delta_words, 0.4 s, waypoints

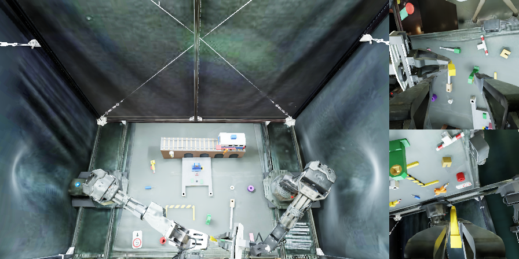R 94 1038 -17, -83 55 9, -24 -21 -95, 9. L 24 943 -26, 43 87 -23, -89 46 7, 49. Camera 1228, 0 90 44, 100 0 0

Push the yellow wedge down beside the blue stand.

R left 13 up 19 near 18 tipaway 1 ccw 3 tipleft 4 close 9 L right 4 down 2 near 1 ccw 1 open 1
